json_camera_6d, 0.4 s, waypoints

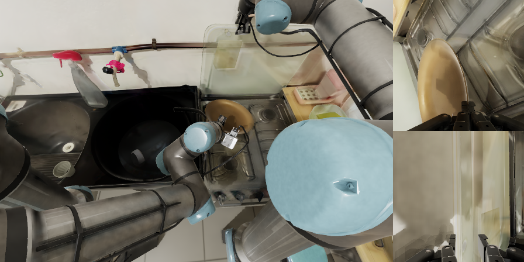R 165 -406 640, -5 -4 100, 2 100 4, 34. L 99 -7 706, 30 -7 95, -42 88 20, 3. Camera 745, 3 -51 -86
{"right": {"position": [0.165, -0.406, 0.640], "rotation": [0.999, -0.021, 0.050, 0.019, 0.999, 0.042], "gripper": 0.034}, "left": {"position": [0.099, -0.007, 0.706], "rotation": [0.855, 0.462, -0.236, -0.422, 0.884, 0.203], "gripper": 0.003}}

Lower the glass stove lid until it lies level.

{"right": {"position": [0.164, -0.406, 0.639], "rotation": [0.999, -0.021, 0.050, 0.019, 0.999, 0.043], "gripper": 0.034}, "left": {"position": [0.001, -0.015, 0.665], "rotation": [0.923, 0.341, -0.181, -0.316, 0.936, 0.152], "gripper": 0.000}}
